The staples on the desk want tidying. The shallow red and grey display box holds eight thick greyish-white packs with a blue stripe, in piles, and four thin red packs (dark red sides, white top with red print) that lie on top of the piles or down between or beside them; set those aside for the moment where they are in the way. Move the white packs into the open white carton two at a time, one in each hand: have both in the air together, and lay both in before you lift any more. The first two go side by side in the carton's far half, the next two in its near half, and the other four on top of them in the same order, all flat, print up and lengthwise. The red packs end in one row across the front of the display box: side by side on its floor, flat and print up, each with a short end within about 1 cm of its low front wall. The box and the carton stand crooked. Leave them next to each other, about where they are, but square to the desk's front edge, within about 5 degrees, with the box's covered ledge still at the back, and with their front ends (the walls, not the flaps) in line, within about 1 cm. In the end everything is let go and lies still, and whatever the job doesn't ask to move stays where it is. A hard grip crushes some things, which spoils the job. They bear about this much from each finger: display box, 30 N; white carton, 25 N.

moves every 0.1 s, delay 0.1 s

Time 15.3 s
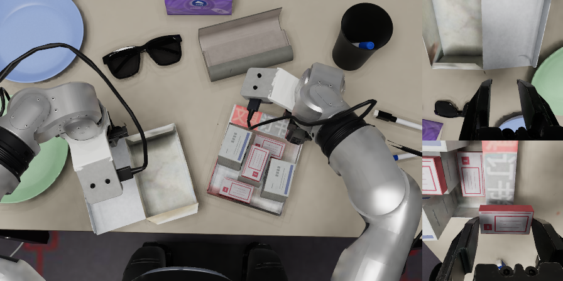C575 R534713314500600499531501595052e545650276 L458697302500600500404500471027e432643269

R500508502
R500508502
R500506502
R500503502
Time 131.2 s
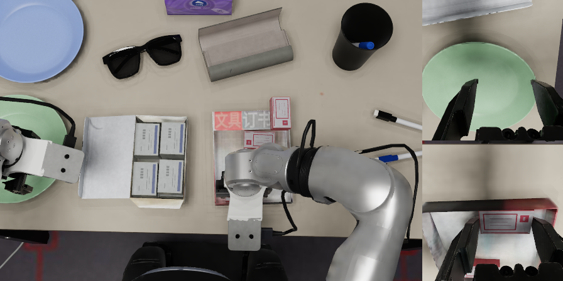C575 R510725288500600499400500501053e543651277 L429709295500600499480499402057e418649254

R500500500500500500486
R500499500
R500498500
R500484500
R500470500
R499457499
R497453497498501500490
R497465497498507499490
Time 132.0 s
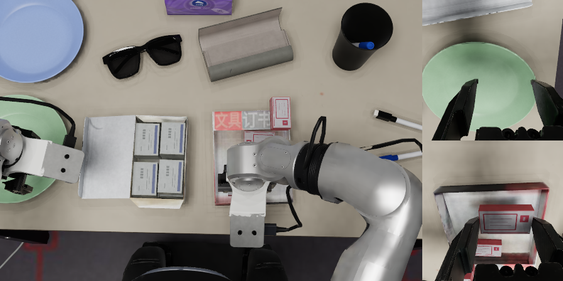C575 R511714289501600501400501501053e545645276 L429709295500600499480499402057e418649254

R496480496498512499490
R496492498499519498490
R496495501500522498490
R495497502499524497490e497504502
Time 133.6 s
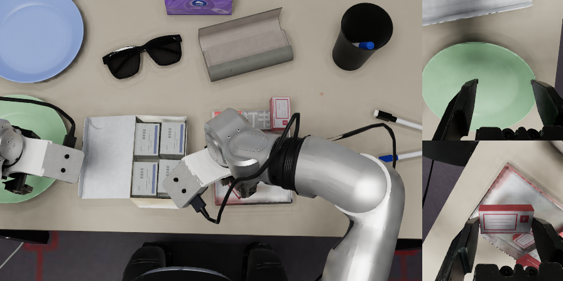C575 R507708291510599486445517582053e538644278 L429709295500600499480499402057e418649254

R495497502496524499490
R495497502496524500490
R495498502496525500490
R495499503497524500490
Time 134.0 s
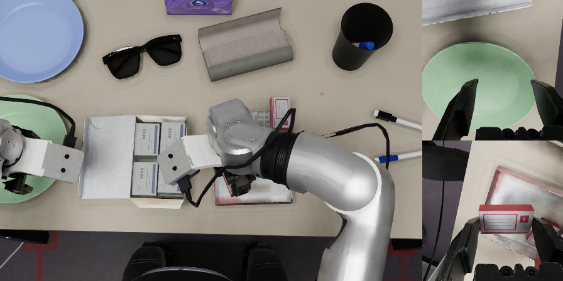C575 R507708291507598479470522593053e536645279 L429709295500600499480499402057e418649254

R495500503497524500490
R496506503498517500490
R497512502499510500490
R497514502500505501490
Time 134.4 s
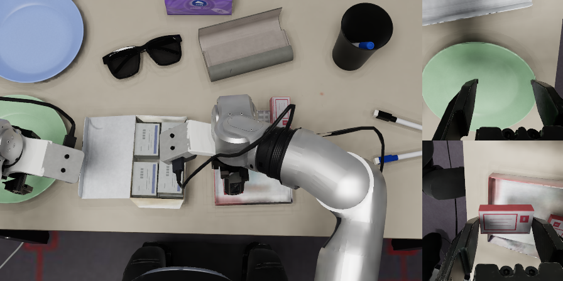C575 R506710292503597475493526596053e534648279 L429709295500600499480499402057e418649254

R498511502500504501490
R498506502500503501490
R498505502
R498506502
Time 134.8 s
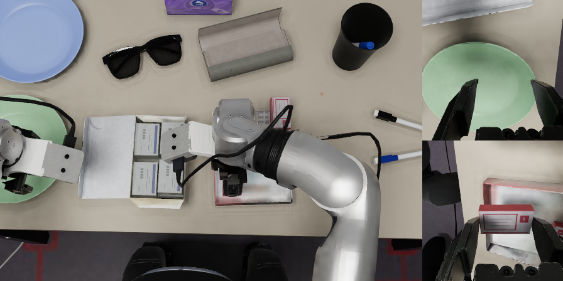C575 R506714292502596474497526596053e534651279 L429709295500600499480499402057e418649254

R498507502
R498507502
R499506502
R500503503
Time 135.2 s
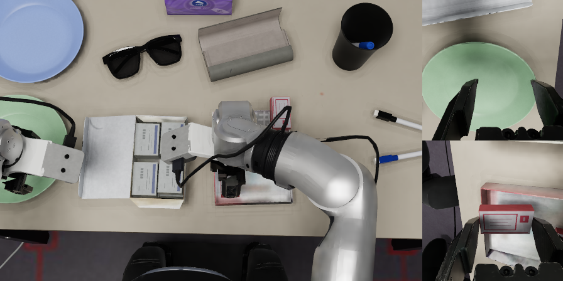C575 R505717292501596473498527596053e533653279 L429709295500600499480499402057e418649254

R500501503
R500500503
hold
hold
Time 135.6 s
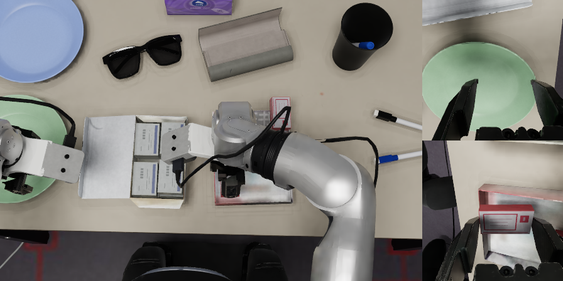C575 R505718292501596473498527596053e533654279 L429709295500600499480499402057e418649254

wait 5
R499504498
R498509496
R499513497
R499514498
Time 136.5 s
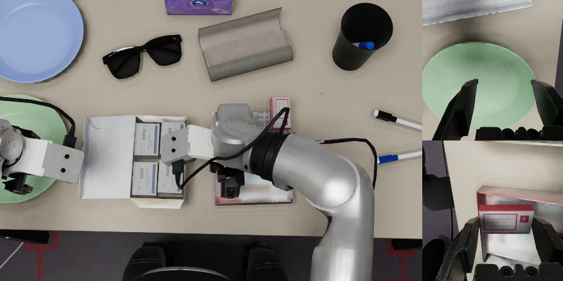C575 R505720292501596474497526596053e533655279 L429709295500600499480499402057e418649254

R496509499
R493504498
R494501497
R495500498
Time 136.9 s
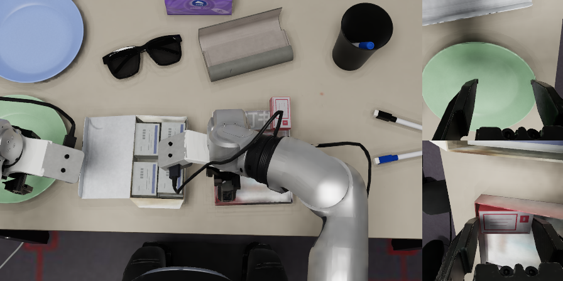C575 R504723291501597474497526597053e532657279 L429709295500600499480499402057e418649254

R497500499
R497500498
R498499498
R498499498
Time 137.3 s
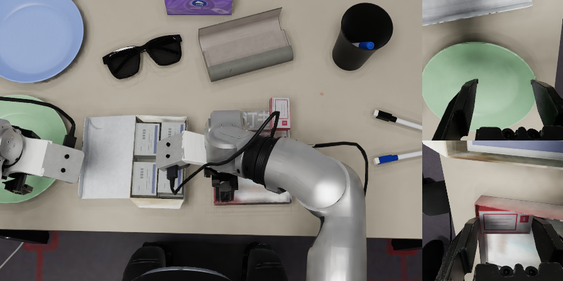C575 R503723291502597475497525597053e531658279 L429709295500600499480499402057e418649254

R498500498499501501514
R499500498500501501508
R499500498500501501505
hold
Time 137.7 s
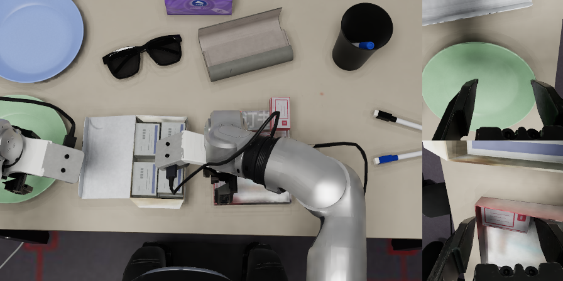C575 R503723291501597475498525597061e531658279 L429709295500600499480499402057e418649254

hold
hold
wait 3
R500490503
R500480505
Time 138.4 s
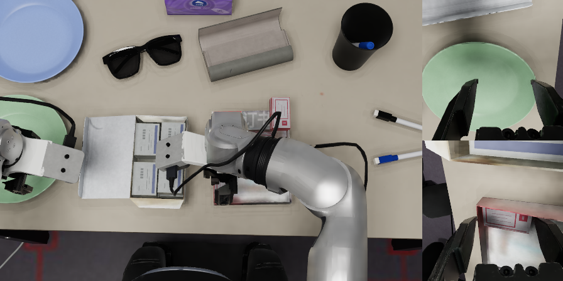C575 R503722291500597475498525597061e532657279 L429709295500600499480499402057e418649254

R502466508500500500505
R504459508501500500505
R513471517504499500500
R520487525506498500500
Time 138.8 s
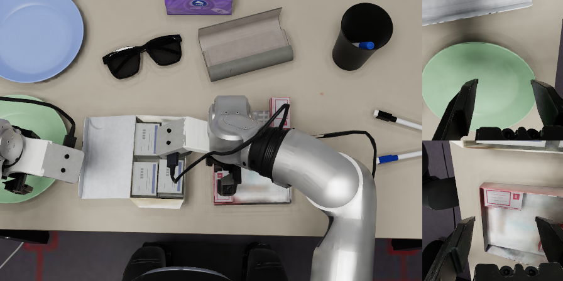C575 R504711294500597476499524597065e533650279 L429709295500600499480499402057e418649254

R521498526507498500500
R524499531508499499500
R526500532508499499500
R528500535509498499500
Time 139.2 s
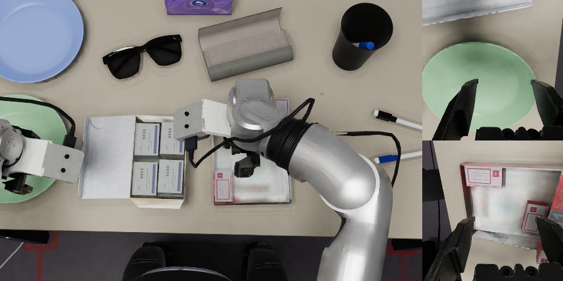C575 R511709302499599483497517599065e537648279 L429709295500600499480499402057e418649254

R527500533509498499500
R524500529508499499500
R521500525507499499500
R518499521506499499500
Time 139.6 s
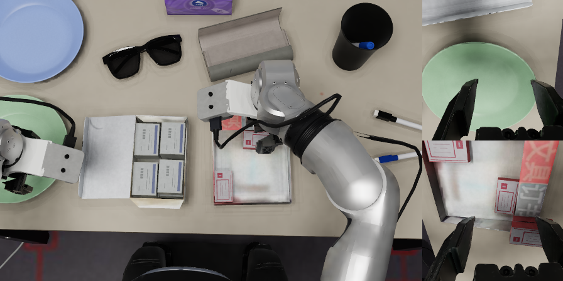C575 R519710312499600492496508600065e539650278 L429709295500600499480499402057e418649254

R515499517505499499500
R512499513503500499500
R511499511503500498500
R510499510503500498500
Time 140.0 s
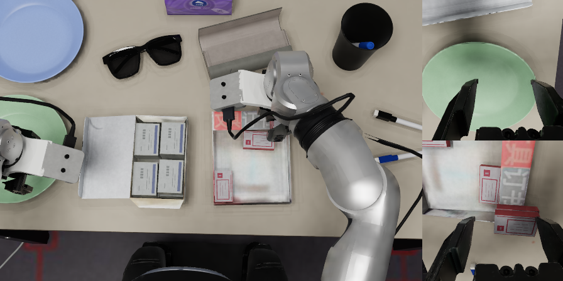C575 R523710316499600496495504600065e539651278 L429709295500600499480499402057e418649254

R509500508
R508500508
R508500509502499499500
R508499508
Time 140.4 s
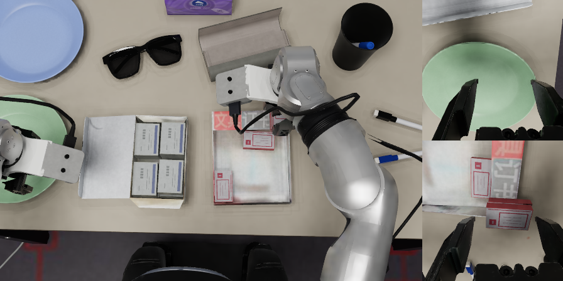C575 R525710319499600498495502600065e539652278 L429709295500600499480499402057e418649254

R506499505
R505499503
R503500501
R503500501
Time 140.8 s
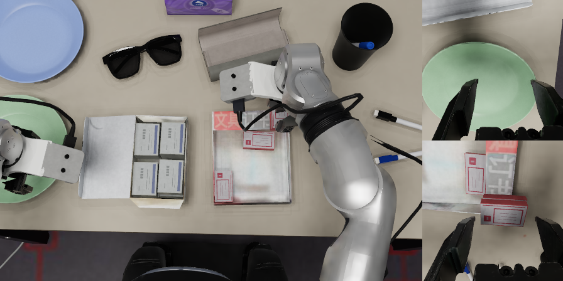C575 R526710320498600499494501600065e539652279 L429709295500600499480499402057e418649254

R503499501
R503499501
R503499501
R502499501
hold
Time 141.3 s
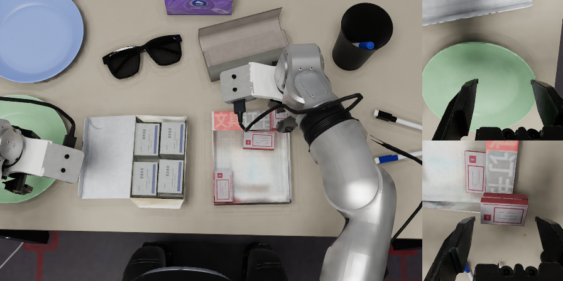C575 R526710320499600499494501600065e539653279 L429709295500600499480499402057e418649254

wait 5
R500505500500502500500
R500510499500504500500
R500514498500506500500
R500515497500506500500
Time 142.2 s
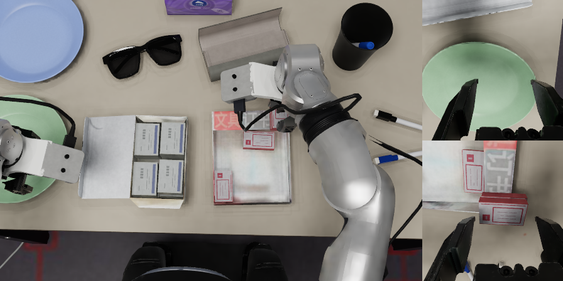C575 R527711320500600500496500600065e539653279 L429709295500600499480499402057e418649254

R499511497500504500500
R497506497
R497504498
R497503498
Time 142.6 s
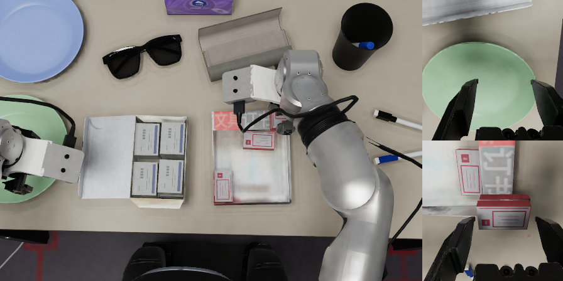C575 R528714320501600501500499600065e539654279 L429709295500600499480499402057e418649254

R497503498
R499502498
R498502498499500501473
R498502498499500501473
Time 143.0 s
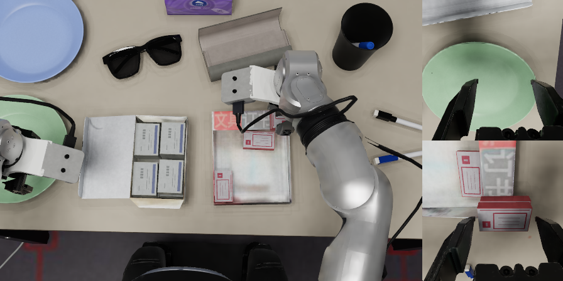C575 R527714320501600500501500600060e539655279 L429709295500600499480499402057e418649254

R499501499499500501484
R499501499499500501486
R499501500500500500486
R499501500500499500486
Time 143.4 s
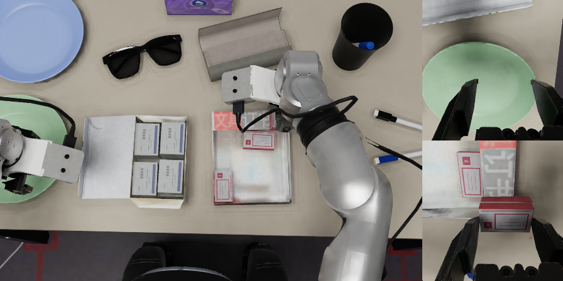C575 R527714320500600500501500600053e539655279 L429709295500600499480499402057e418649254

R499499499
R499497499
R499484499
R500471500
R496475489497500500490
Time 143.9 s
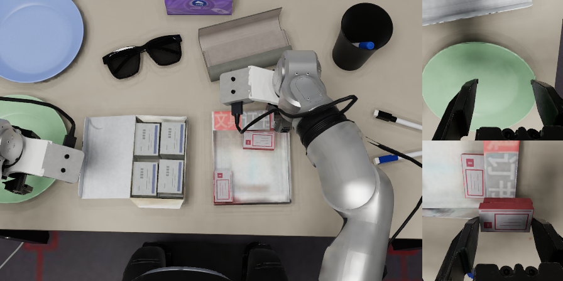C575 R526712319500600500500500600053e539653278 L429709295500600499480499402057e418649254

R490487476494500500490
R484496465490500500490
R482497463490500499490
R481497463490499499490
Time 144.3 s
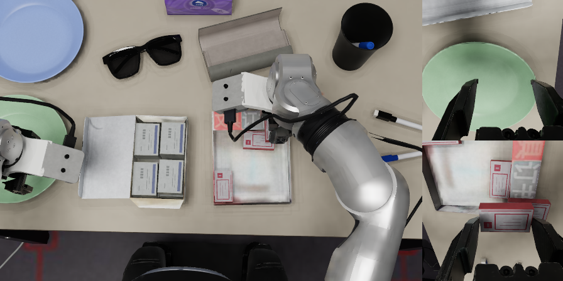C575 R522708309500599489499511599053e541648278 L429709295500600499480499402057e418649254

R481498462490499500490
R482499464491499500490
R484500468492500500490
R490498481496500500490
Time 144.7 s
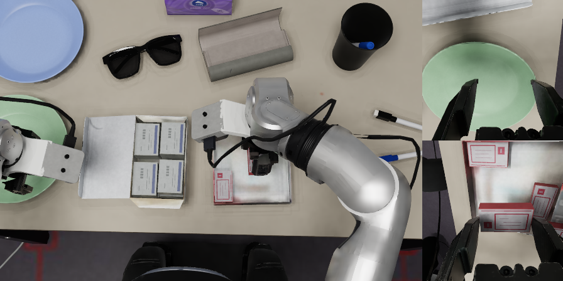C575 R516708298501598479498521598053e541647278 L429709295500600499480499402057e418649254

R493505489
R495511495499500500490
R496514496
R496512497
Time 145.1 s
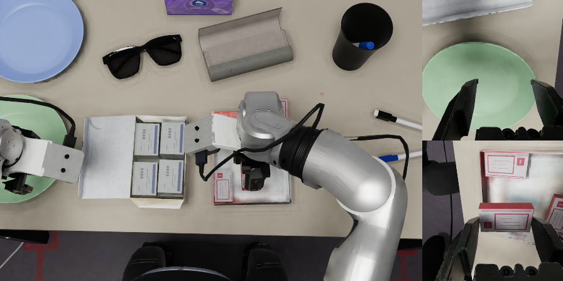C575 R513711293501597475498525597053e540648278 L429709295500600499480499402057e418649254

R498509499
R498504500
R499504501
R499505502
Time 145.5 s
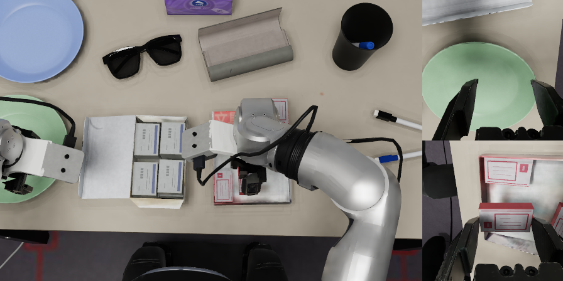C575 R513715292502597474498526597053e540651278 L429709295500600499480499402057e418649254

R499507502
R499507502
R500505502
R500502503
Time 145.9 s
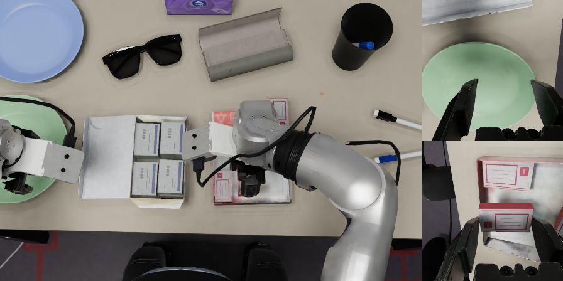C575 R513717292501596474498526596053e539652278 L429709295500600499480499402057e418649254

R500500503
R500499503
R500499502
R500499502
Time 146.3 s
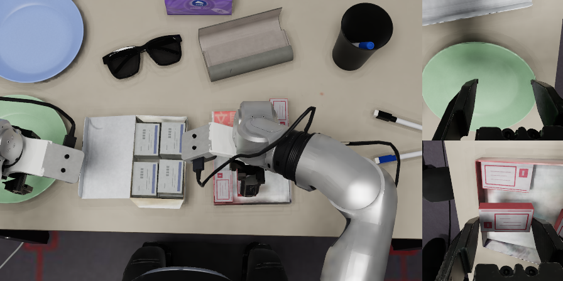C575 R513718292501597474498526597053e539653278 L429709295500600499480499402057e418649254

hold
hold
hold
hold
